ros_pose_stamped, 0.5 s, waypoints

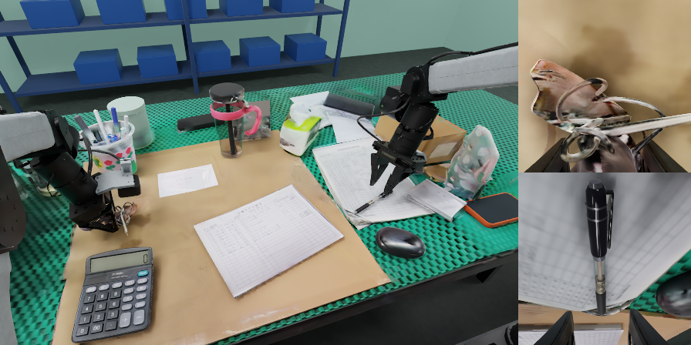R 355 -294 66, -12 35 -93, -95 -31 1, 35. L 456 307 38, 6 -25 -97, -99 -14 -3, 46. Camera -48 128 512, 74 -23 -63, -30 -96 0
right_pose: {position: {x: 0.3547, y: -0.2941, z: 0.0664}, orientation: {x: -0.795, y: 0.576, z: 0.156, w: 0.110}}
right_gripper: {position: 0.0347}
left_pose: {position: {x: 0.4560, y: 0.3069, z: 0.0379}, orientation: {x: 0.748, y: -0.650, z: 0.107, w: 0.073}}
left_gripper: {position: 0.0457}

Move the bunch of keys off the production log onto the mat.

right_pose: {position: {x: 0.3548, y: -0.2945, z: 0.0654}, orientation: {x: -0.791, y: 0.580, z: 0.160, w: 0.112}}
right_gripper: {position: 0.0337}
left_pose: {position: {x: 0.4499, y: 0.3051, z: 0.0252}, orientation: {x: 0.747, y: -0.651, z: 0.098, w: 0.091}}
left_gripper: {position: 0.0000}
